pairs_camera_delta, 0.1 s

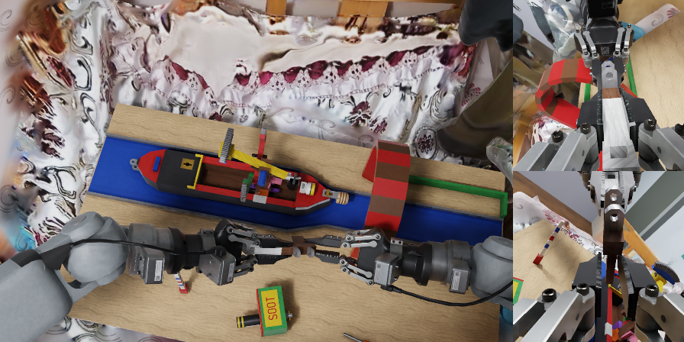R 88 123 988, -98 -14 15, 10 -97 -22, 16. L 47 124 955, 93 4 36, -12 97 22, 14. Camera 1290, 0 -40 -92

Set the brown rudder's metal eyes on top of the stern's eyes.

R: position x=+7 y=-2 z=+1 rotation rx=+0.0 ry=+0.2 rz=+0.7 grip=+1 | L: position x=+0 y=+0 z=+0 rotation rx=+0.0 ry=-0.1 rz=+0.0 grip=-14
